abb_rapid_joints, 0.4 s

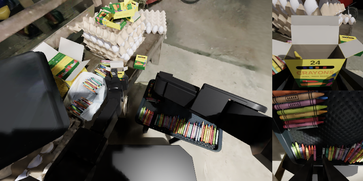R joints -38 13 68 -71 -66 -72 74, 497 -100 -1, -20 1 -98, -37 -93 6, 17. L joints 10 0 -21 68 9 21 0, 634 124 56, 97 4 -24, 4 -100 0, 70. Torso joints 194. Base. Camera 219 24 596, 50 0 -86, 1 -100 1
T_ROB_R: MoveAbsJ [-37.7,13.3,68.0,-70.5,-65.5,-72.1,73.6], vmax, fine, tool0;
T_ROB_R: g_MoveTo 16.7;
T_ROB_L: MoveAbsJ [9.9,-0.2,-20.9,68.4,9.0,21.4,-0.3], vmax, fine, tool0;
T_ROB_L: g_MoveTo 70.0;
Set_torso [194.2];
Set_base [0.0,0.0,0.0];

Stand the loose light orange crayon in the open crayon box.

T_ROB_R: MoveAbsJ [-33.7,6.7,67.5,-65.7,-65.5,-72.7,68.8], vmax, fine, tool0;
T_ROB_R: g_MoveTo 17.2;
T_ROB_L: g_MoveTo 64.4;
